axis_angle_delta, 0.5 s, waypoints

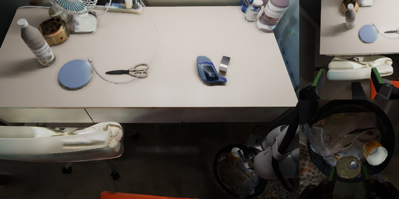R 298 -480 373, -13 4 -99, 94 31 -11, 53. L 353 452 1144, 50 2 -86, 1 -100 -1, 90. Camera 92 2 1445, 46 2 -89, 1 -100 -1

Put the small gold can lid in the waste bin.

right position: -0.7 -0.7 -6.3; rotation: 0.01 0.10 1.00 5.0; gripper: 4.3
left gripper: 9.0
